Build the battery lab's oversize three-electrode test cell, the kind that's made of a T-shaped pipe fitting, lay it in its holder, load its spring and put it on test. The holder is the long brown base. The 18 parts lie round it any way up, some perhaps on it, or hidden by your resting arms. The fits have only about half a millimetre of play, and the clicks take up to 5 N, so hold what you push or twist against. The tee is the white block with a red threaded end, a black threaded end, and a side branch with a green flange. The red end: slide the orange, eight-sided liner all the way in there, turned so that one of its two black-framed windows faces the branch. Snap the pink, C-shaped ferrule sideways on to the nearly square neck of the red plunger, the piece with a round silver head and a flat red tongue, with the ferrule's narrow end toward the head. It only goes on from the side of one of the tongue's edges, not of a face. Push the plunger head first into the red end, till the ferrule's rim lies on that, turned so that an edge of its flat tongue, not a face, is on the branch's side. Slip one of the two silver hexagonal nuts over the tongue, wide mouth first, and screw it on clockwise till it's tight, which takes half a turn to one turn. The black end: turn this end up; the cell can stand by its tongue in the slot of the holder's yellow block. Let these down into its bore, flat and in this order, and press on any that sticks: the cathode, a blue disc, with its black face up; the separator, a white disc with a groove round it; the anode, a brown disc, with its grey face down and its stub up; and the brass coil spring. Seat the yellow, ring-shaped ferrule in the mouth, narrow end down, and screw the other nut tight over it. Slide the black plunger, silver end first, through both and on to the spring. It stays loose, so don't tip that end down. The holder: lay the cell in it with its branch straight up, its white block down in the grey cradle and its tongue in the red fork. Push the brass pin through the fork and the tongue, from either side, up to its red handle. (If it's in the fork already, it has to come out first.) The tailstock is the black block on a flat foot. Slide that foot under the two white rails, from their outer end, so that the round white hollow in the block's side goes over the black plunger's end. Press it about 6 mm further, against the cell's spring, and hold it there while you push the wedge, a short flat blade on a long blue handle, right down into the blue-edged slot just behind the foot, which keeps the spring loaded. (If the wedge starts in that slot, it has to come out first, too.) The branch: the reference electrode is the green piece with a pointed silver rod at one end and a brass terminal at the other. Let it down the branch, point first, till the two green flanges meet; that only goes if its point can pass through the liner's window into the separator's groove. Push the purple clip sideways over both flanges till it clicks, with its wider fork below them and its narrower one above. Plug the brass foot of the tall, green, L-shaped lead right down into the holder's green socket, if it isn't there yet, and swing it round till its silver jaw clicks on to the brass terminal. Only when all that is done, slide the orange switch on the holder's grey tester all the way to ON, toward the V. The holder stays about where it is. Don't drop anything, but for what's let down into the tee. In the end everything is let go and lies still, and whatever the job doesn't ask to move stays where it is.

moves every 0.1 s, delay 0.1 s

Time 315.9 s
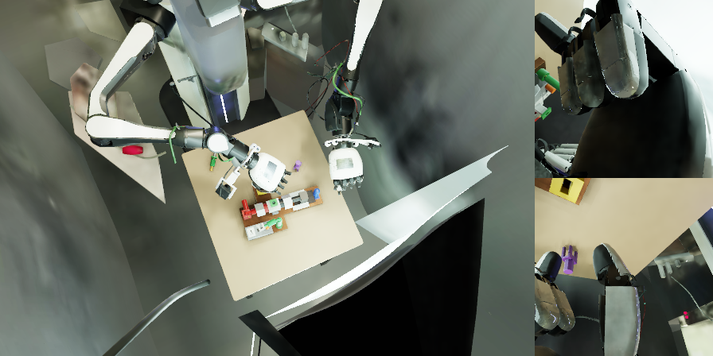C574 R498839350531578554417494555034 L556845347458588478509480403034

R469503512499488498500 L502498503501501488500
R471503514500489498500 L500498502501501490500
R469503513501491498500 L496499500500501497500
R466504514500490497500 L497500499
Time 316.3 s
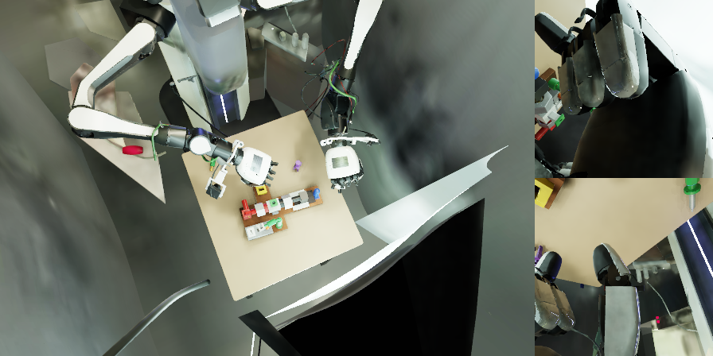C574 R489840355525578558409497542034 L558844348471593479505480402034

R463505516500490497500 L498501500
R462506515499491498500
R461507515498492498500
R462507517499493497500
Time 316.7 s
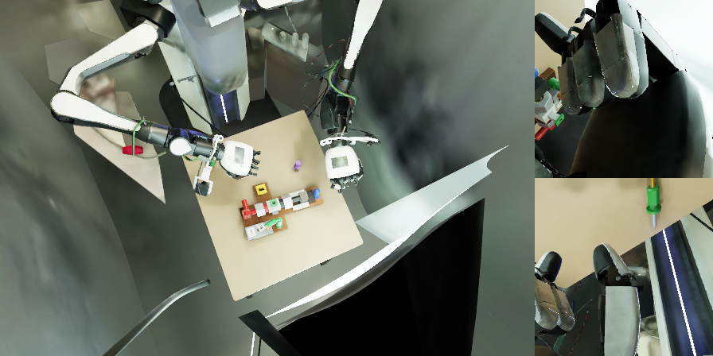C574 R477842361518578560404502527034 L557844348471593479505479402034

R462507519501496499500
R465507516500496500500
R470506513500497500500
R476505511500498501500
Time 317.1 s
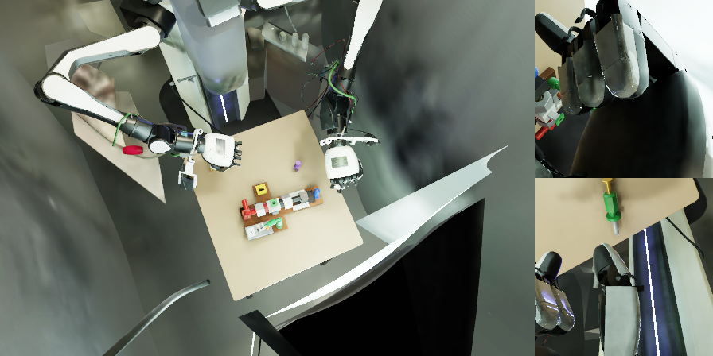C574 R464844367516578560402505519034 L557844348471593479505479402034

R484503507
R489505505500499500500
R491507504
R491508505501499501500
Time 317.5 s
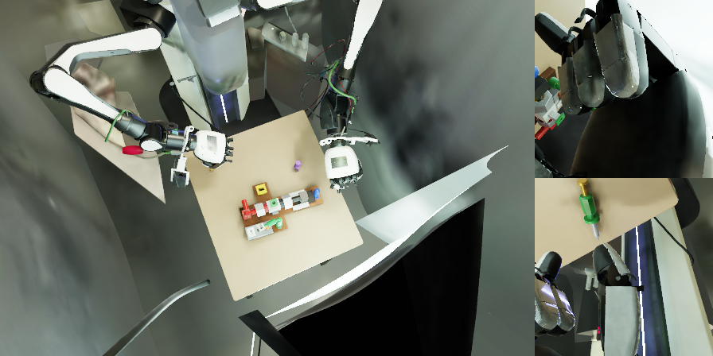C574 R459846369515579559402505517034 L557844348471593479505479402034

R492507505
R494506503
R494506503
R494506502501499500500
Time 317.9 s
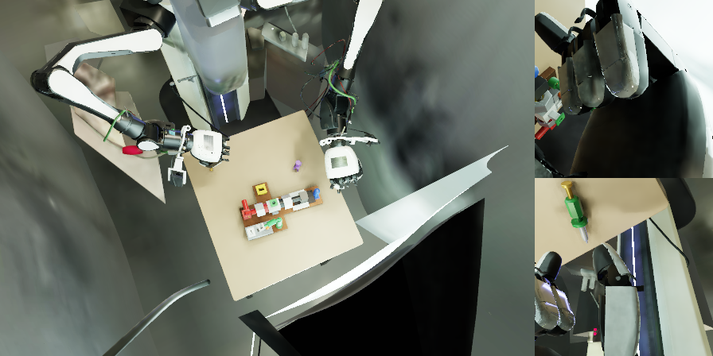C574 R456848371514579560401505517034 L557844348471593479505479402034

R494506503
R497504501
R499502501
hold
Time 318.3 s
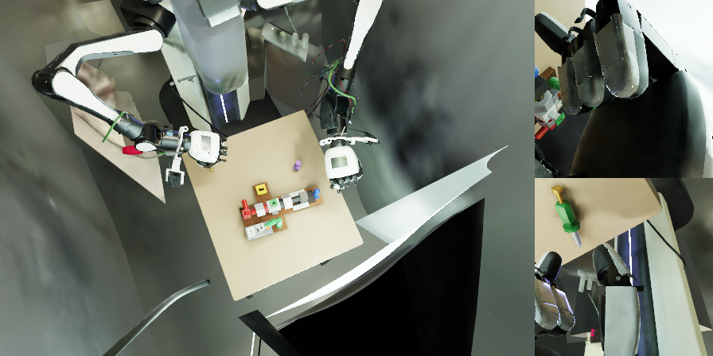C574 R454850371513579560401505516034 L557844348471593479505479402034

hold
R503509497500499501500
R506516493500499503500
R506513495
R506512496
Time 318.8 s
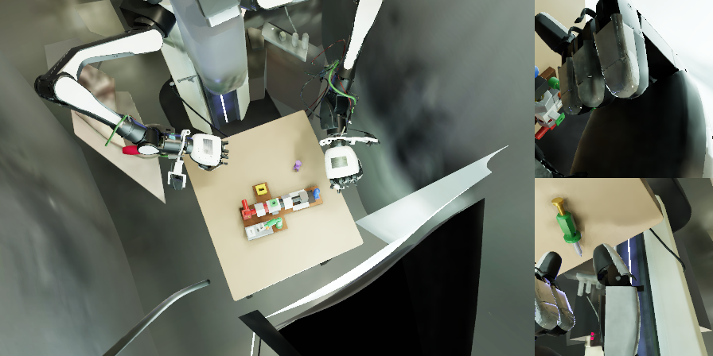C574 R454853369511579560401502516034 L557844348471593479505479402034

R504513496
R503514496501500501500
R501513497
R501510498
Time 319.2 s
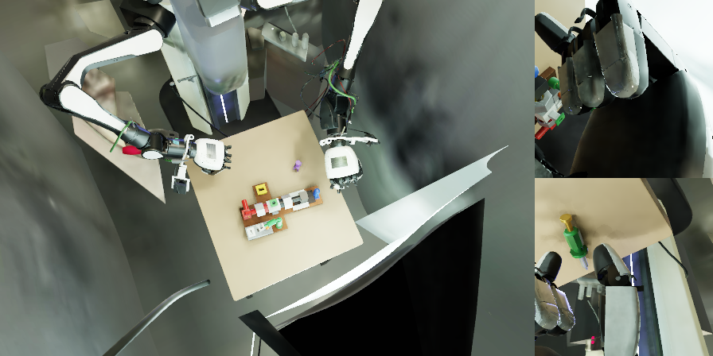C574 R456858367510579560401502515034 L557844348471593479505479402034

R501509498
R501508498
R500506499
R500506499
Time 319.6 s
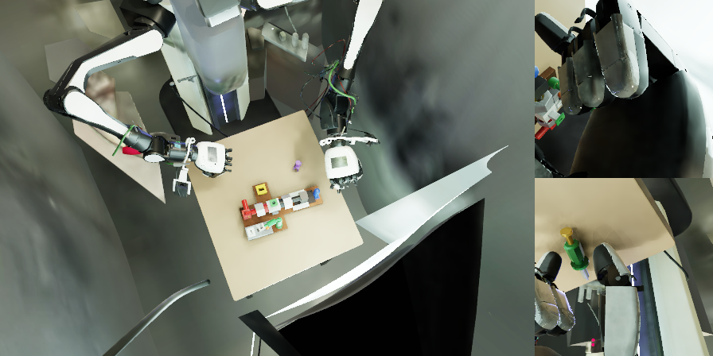C574 R456861366510579561401501515034 L557844348471593479505479402034

R500506499
R500504499500500500473
R500503500500499500473
R501502499499499500484
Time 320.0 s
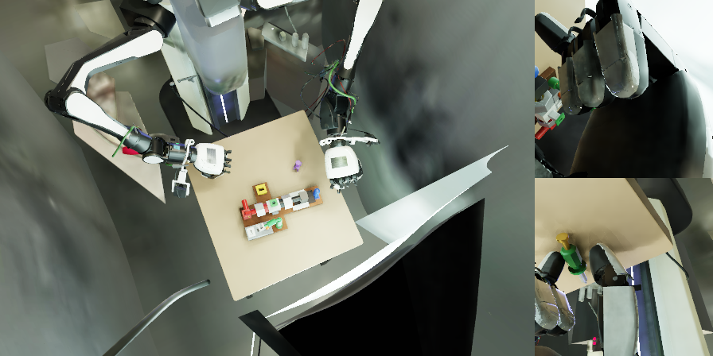C574 R455862366510578562401500516020 L557844348471593479505479402035

R503501500
R503501500
R503501501
R503501501
R503501501
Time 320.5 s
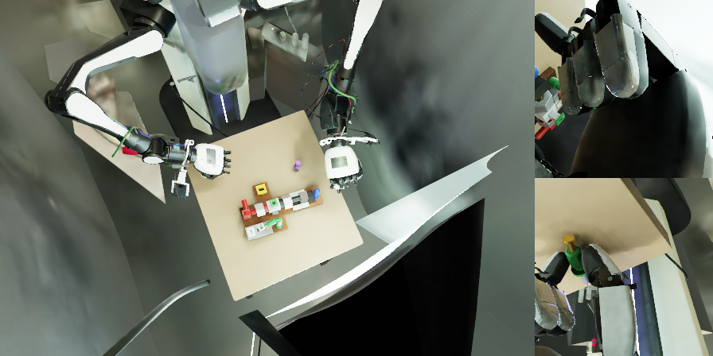C574 R455862366510578562401500516013 L557844348471593479505479402035

R503501500
R503501500
R503501501
R503501501
R503501500
R503501501
R503486499
R503471499500500500491
R508467493492497500491
R512471485484495500491
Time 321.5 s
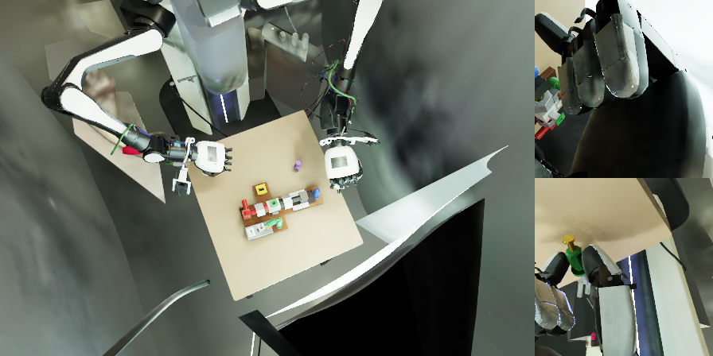C574 R456857367509578562401500514013 L557844348471593479505479402035

R517476485482494500491
R519479486482493500491
R521480487483494501491
R521481487483494501491
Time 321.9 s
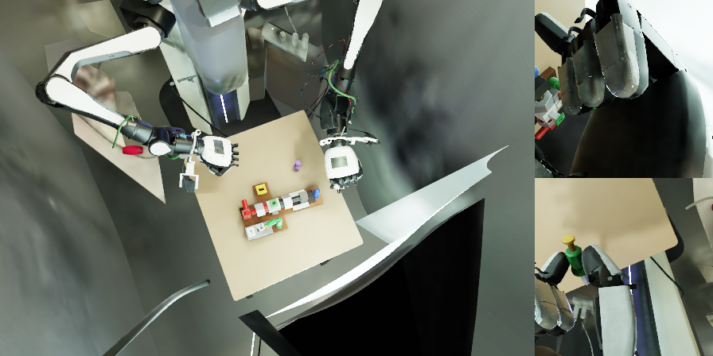C574 R462849360502591541400500505013 L557844348471593479505479402035

R522482487482494501491
R522482489482494501491
R523483490482495501491
R523484490483495501491
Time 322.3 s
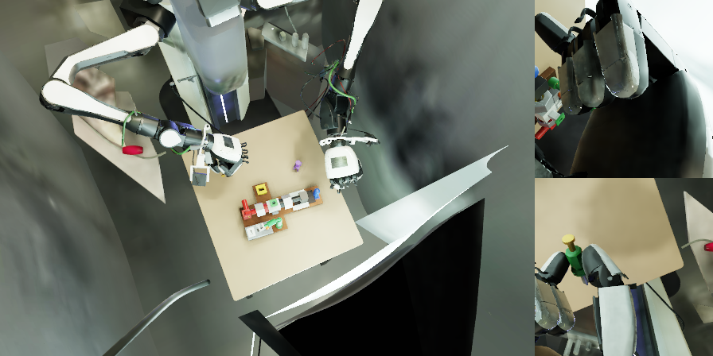C574 R468842354497599517400498498013 L557844348471593479505479402035

R523484491483495501491
R523485491482496502491
R523485490482497502491 L494497493502506502500
R524486491482497502491 L488495486503513505500
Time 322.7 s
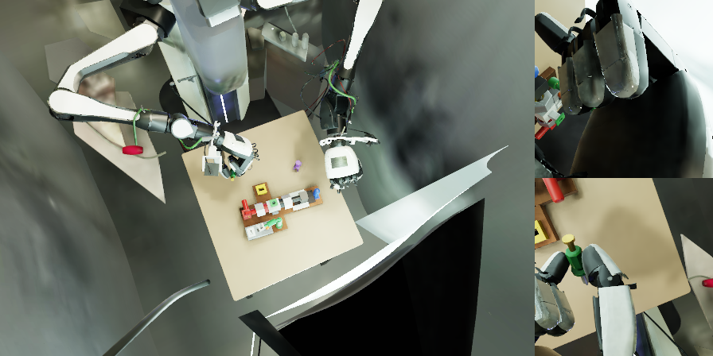C574 R476837348494599491400493494013 L556844348470593480503480402035

R525486491482497502491 L485492480505515506500
R525487491482498502491 L488492478508514504500
R525488490483499502491 L484491474511512504500
R525488489482500502491 L480490472513511503500
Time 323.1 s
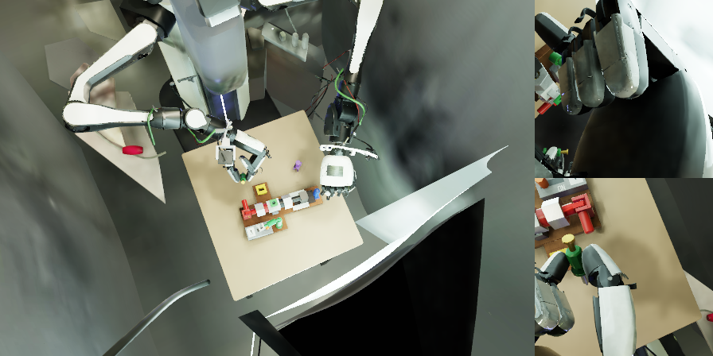C574 R484831343491594466401488495013 L550842341461592495485489402035

R525489489482501501491 L474489472513508503500
R517494496490501501491 L483492479509503499500
R517496496490501501491 L484492477511501496500
R520493491486503501491 L480492476514499495500
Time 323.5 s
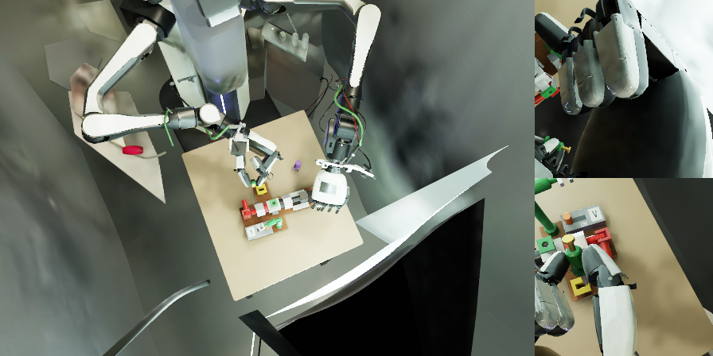C574 R491827339488584448401486499013 L544839333459590513477504403035

R523491487482505500491 L476491474515497493500
R524493490483506500491 L479493482509499496500
R524495492484506500491 L484496490503501499500
R517498497491504499491 L494499497
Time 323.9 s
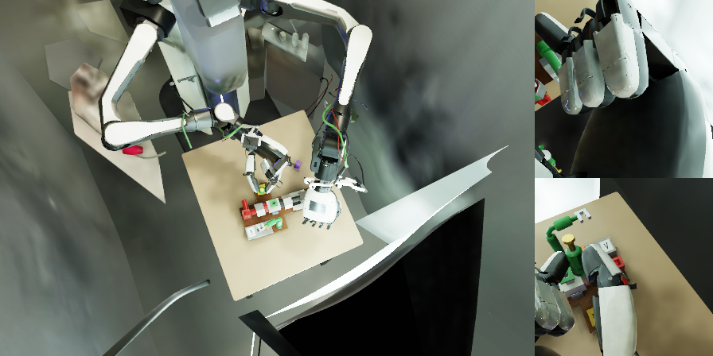C574 R497823332483570430401486511013 L538837326464590526481520404035

R515500497492504499491 L502500500
R514498495490506499491 L503500500
R512498494490506499491 L502500500
R510504499494503500491
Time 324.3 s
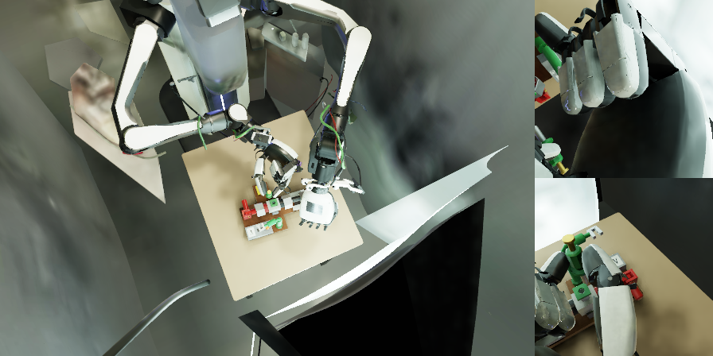C574 R502822329478560423403490520013 L537837326465590526480520404035

R506508501497501500491
R503510500
R502508499499501500491
R502507499498502500491
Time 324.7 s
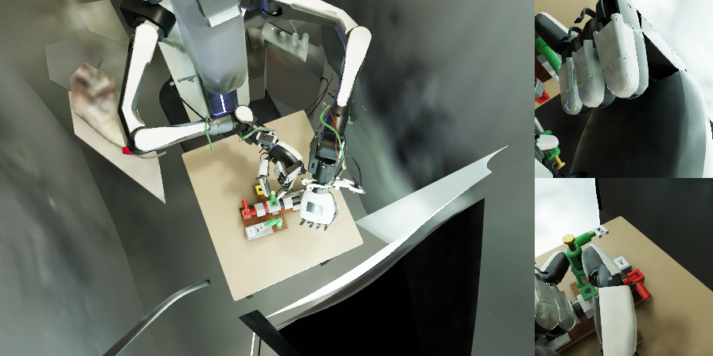C574 R504824329477556421403491522013 L537837326465590526481520404035

R503507499
R502505500
R501502501
hold
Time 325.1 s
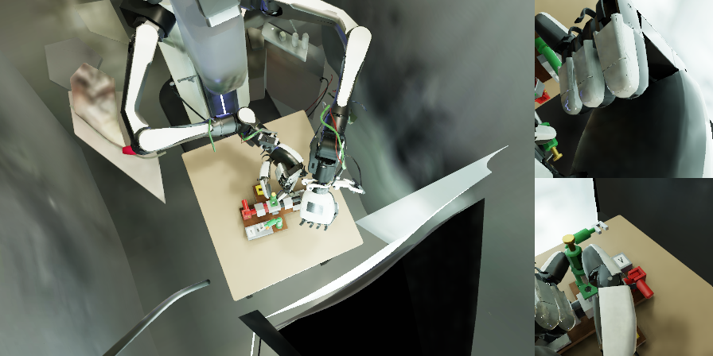C574 R505826329475555420403491524013 L537837326465590526481520404035

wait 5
R500502499
R501504499498500500491
R501506499
R501507500
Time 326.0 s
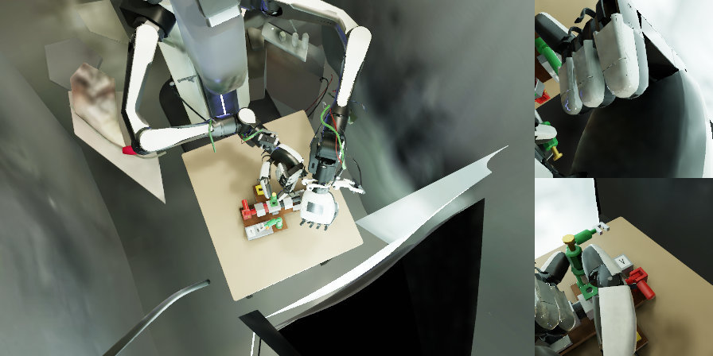C574 R505827329476554419403492524013 L537837326464590526481520404035

R500508500
R500508500
R500509500
R501509500
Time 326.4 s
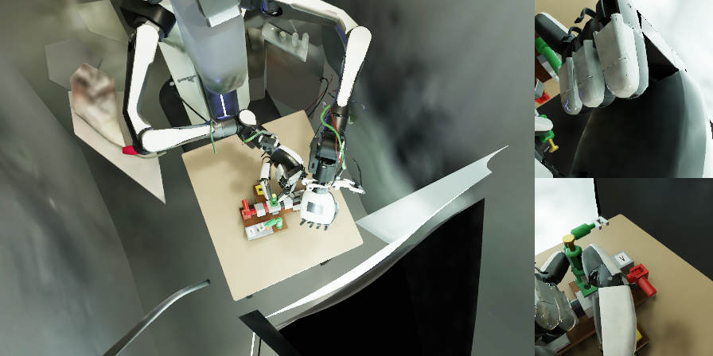C574 R505830328476554419403492524013 L537837326464590526481520404035

R501507500
R500506500
R500507500
R500506500
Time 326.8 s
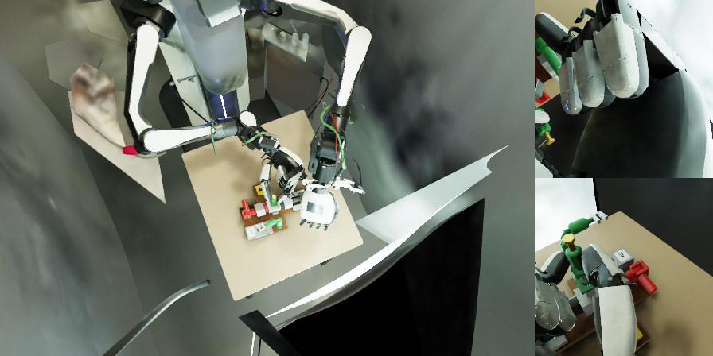C574 R505832328475554419403492524013 L537837326464590526481520404035

R500504501
R500502500
R500502500
R500502500
R500502500
R500502500
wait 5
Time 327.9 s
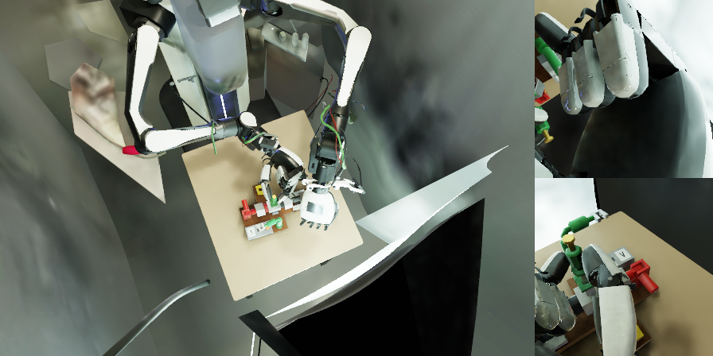C574 R505833328476553419403492524013 L537837326464590526481520404035

hold
R500497500
R500497500
R500498500
hold
R500501500
R500504500
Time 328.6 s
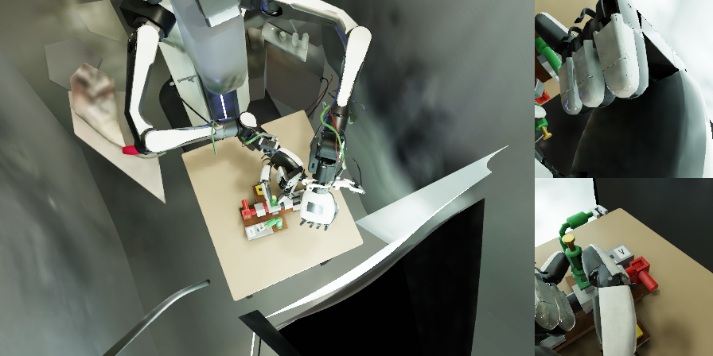C574 R505834328476554419403492524013 L537837326464590526481520404035

R500507500
R500509500
R500508500
R500508500
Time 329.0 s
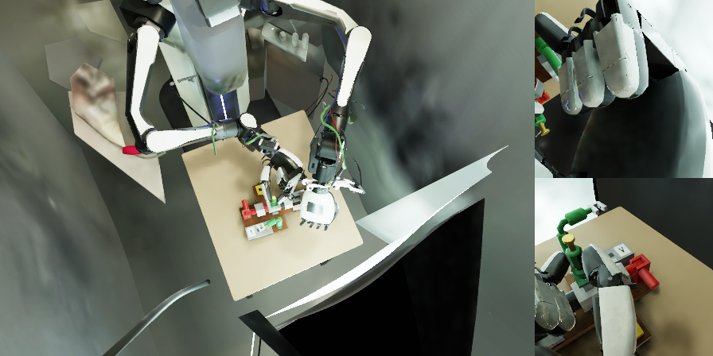C574 R505836328476554419403492524013 L537837326464590526481520404035

R500508500
R500508500
R500505500
R500503500
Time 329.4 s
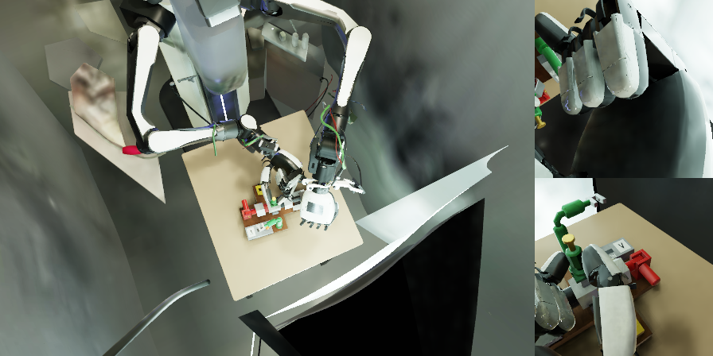C574 R505838328475554419403492524013 L537837326464590526481520404035

hold
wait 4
R500502500
R500501500499500500525
R500501500499500500525
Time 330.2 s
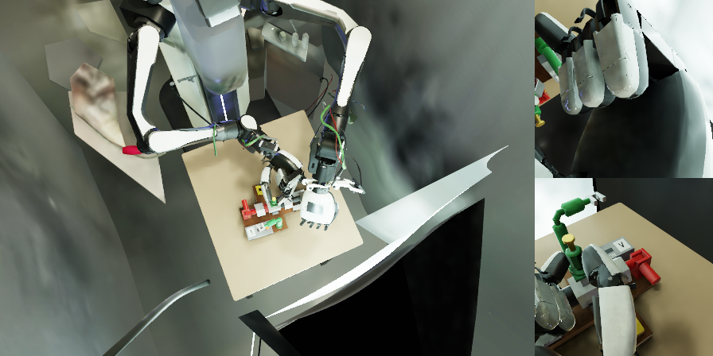C574 R505839328475553419403492524013 L537837326464590526481520404035

R500501500500500500516
R500501500500500500511
R500500500500500500508
R500500500500500500506
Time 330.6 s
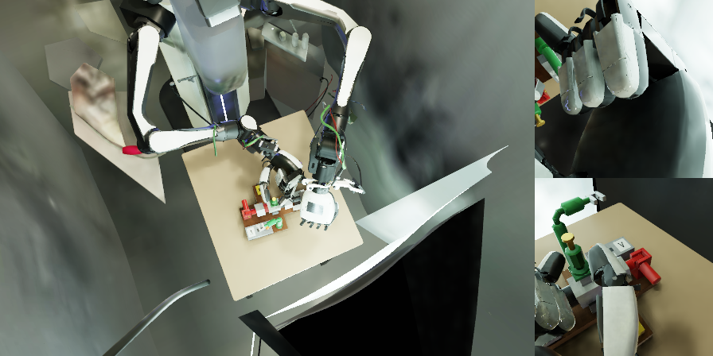C574 R505839328475553419403492524025 L537837326464590526481520404035

R500500500500500500505
R500500500500500500505
R500500500500500500505
R502491512500500500505
R504483524
R508485528505501496500
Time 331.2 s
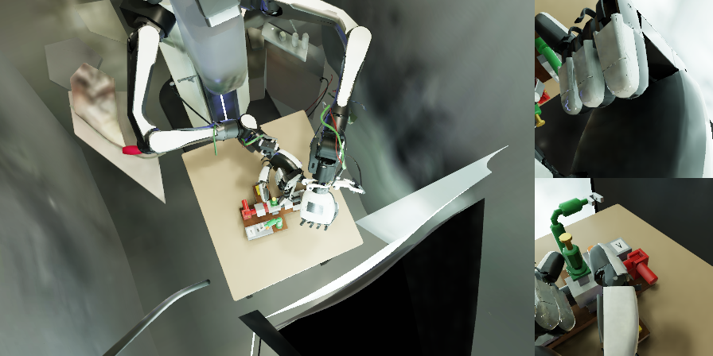C574 R504838330474552419404491525027 L537837326464590526481520404035

R510490525508501492500
R509495518511503489500
R506498512512505488500
R506498510512505488500
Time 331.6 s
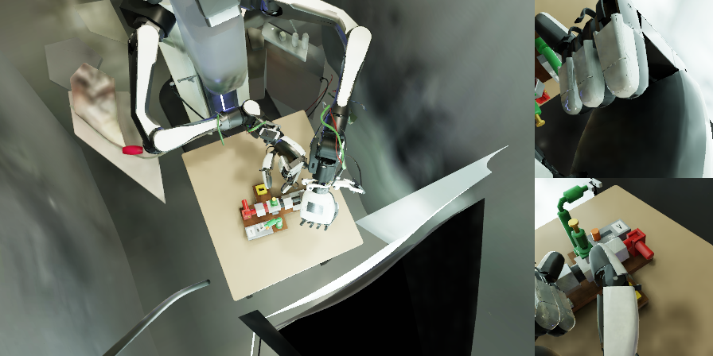C574 R507835338477565427404498528027 L537837326464590526481520404035

R507498510512505487500
R507499510512505487500
R507499509512505488500
R506500509512505488500
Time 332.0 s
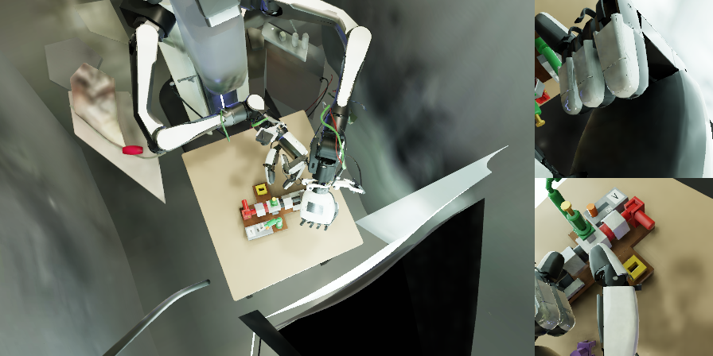C574 R509836342485580442407509536027 L537837326464590526481520404035

R506499509512505488500
R506500509512505488500
R506500509512505488500
R506500508512505488500
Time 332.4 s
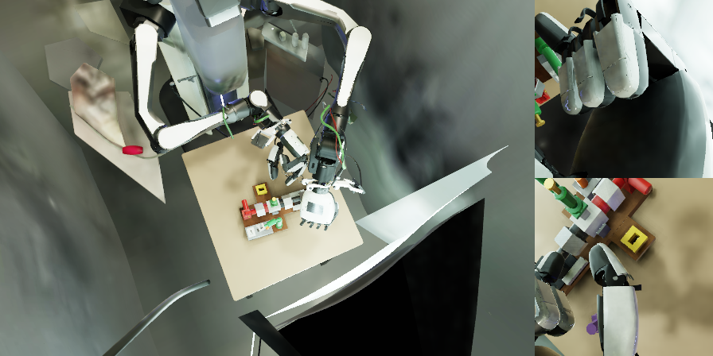C574 R511838345496591458413517546027 L537837326464590526481520404035

R505500508512505488500
R505499507512506488500
R505500507512506488500
R505500507511506488500
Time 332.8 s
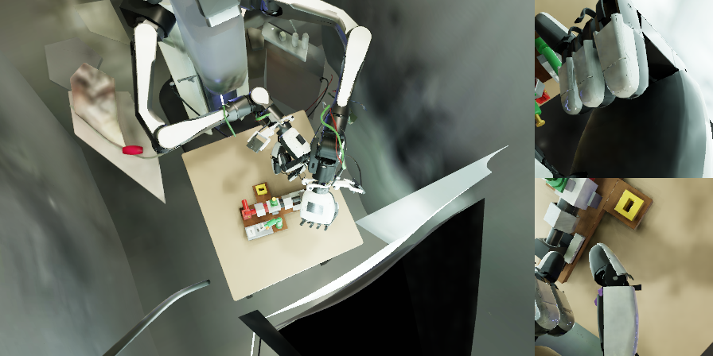C574 R514839349510597476420522556027 L537837326464590526481520404035

R504500507511505488500
R503500507512505488500
R503500506512506488500
R503500505512506488500
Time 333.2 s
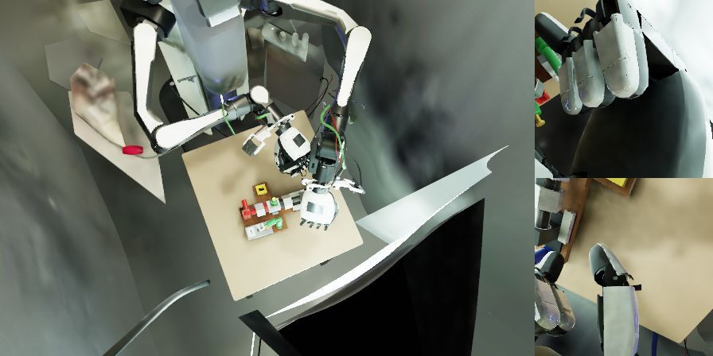C574 R516840353526596492429525566027 L537837326464590526481520404035

R503501505512506488500
R502501506512505489500
R502501506512505489500
R503501505512506488500
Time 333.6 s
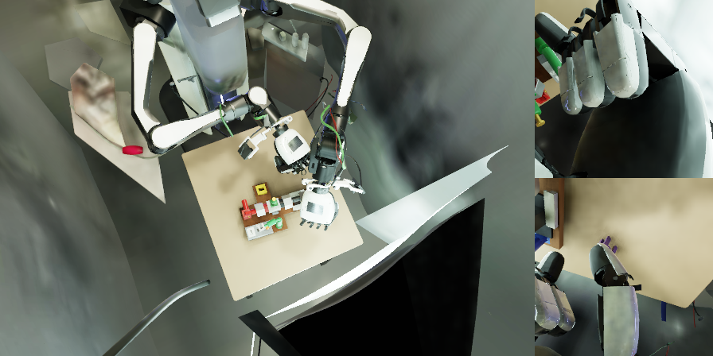C574 R518841356542591506439523576027 L537837326464590526481520404035

R503501505512506488500
R502502505511505489500
R502502506511505489500
R502503506512506489500
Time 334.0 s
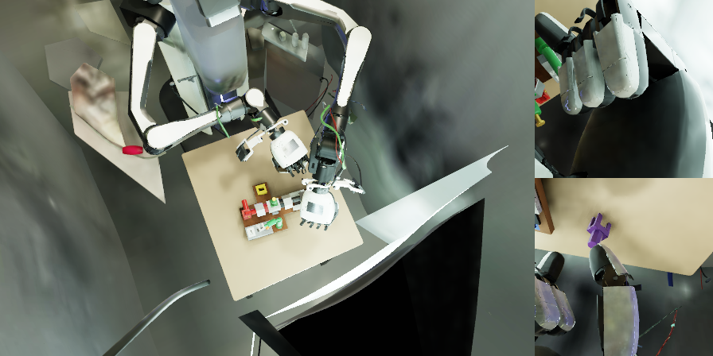C574 R520841359558579518449519584027 L537837326464590526481520404035

R501504506513506489500
R501505506512505489500
R500504505511505490500
R499504503507503494500
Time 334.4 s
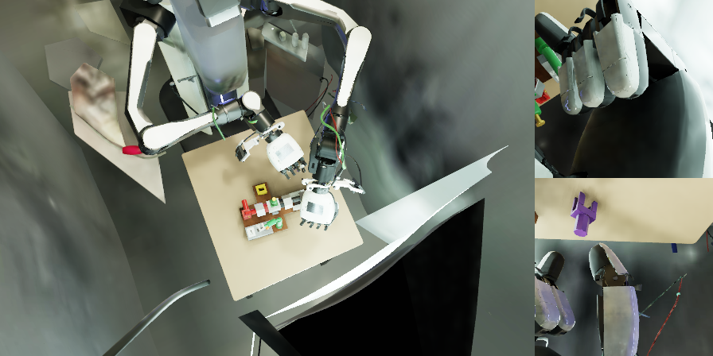C574 R522843363572564526459511590027 L537837326464590526481520404035

R499504501503501497500
R501506500502501498500
R502507500503501498500
R502508501503501498500
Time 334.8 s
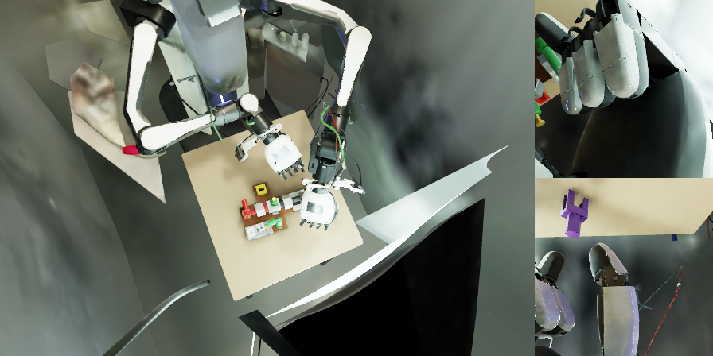C574 R522844364576558528461507592027 L537837326464590526481520404035

R502507500502501498500
R501504500
hold
hold
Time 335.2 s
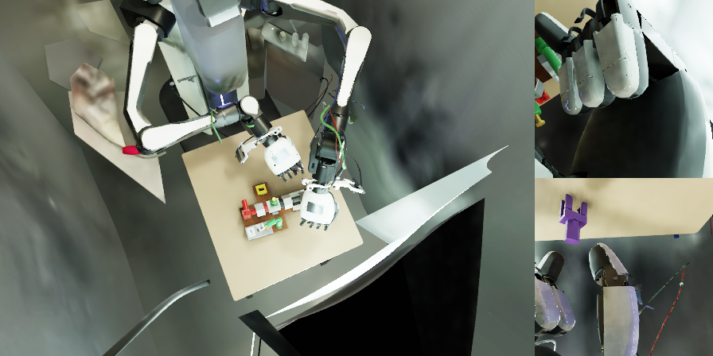C574 R522846363578556528462506592027 L537837326464590526481520404035

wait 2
R503506498500499500506
R504511497500498500506
R503512497500498500505
R502511498500499500505
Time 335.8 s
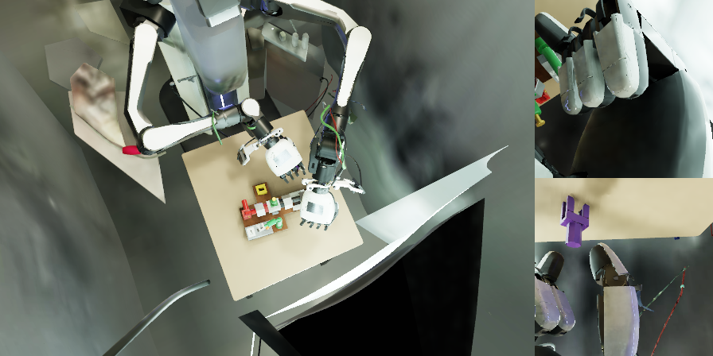C574 R524848363578556530461506592028 L537837326464590526481520404035

R502510499500499500505
R502509500500500500505
R502509500
R501506500
